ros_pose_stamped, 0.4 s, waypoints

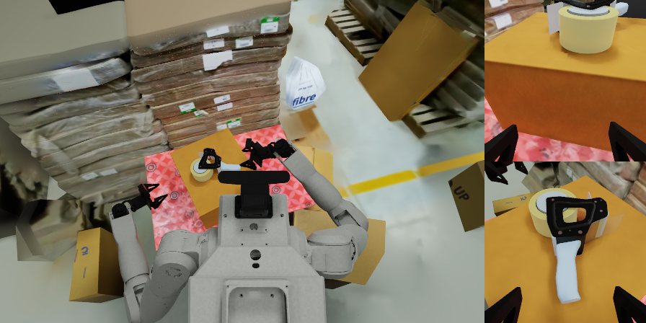R 494 28 382, 13 83 -54, 99 -16 -1, 77. L 391 441 246, 61 -75 -24, -78 -63 1, 76. Camera -151 18 1452, 50 1 -86, -1 -100 -2
right_pose: {position: {x: 0.4941, y: 0.0278, z: 0.3817}, orientation: {x: -0.669, y: -0.567, z: -0.362, w: 0.315}}
right_gripper: {position: 0.0773}
left_pose: {position: {x: 0.3913, y: 0.4412, z: 0.2465}, orientation: {x: 0.713, y: -0.336, z: 0.554, w: 0.267}}
left_gripper: {position: 0.0765}

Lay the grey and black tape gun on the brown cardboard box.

right_pose: {position: {x: 0.4952, y: 0.0274, z: 0.3834}, orientation: {x: -0.669, y: -0.567, z: -0.364, w: 0.314}}
right_gripper: {position: 0.0779}
left_pose: {position: {x: 0.3915, y: 0.4413, z: 0.2465}, orientation: {x: 0.713, y: -0.336, z: 0.554, w: 0.267}}
left_gripper: {position: 0.0780}
